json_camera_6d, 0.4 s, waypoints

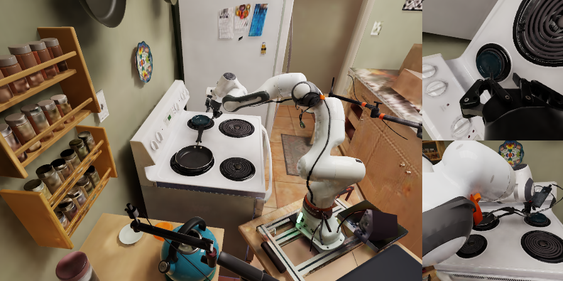R -7 -169 1523, -31 53 79, 58 77 -28, 58. Camera 847, 0 -82 -58
{"arm": {"position": [-0.007, -0.169, 1.523], "rotation": [0.753, -0.373, 0.543, 0.580, 0.765, -0.279], "gripper": 0.058}}

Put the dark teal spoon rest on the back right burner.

{"arm": {"position": [0.015, -0.170, 1.496], "rotation": [0.749, -0.380, 0.543, 0.594, 0.748, -0.295], "gripper": 0.089}}
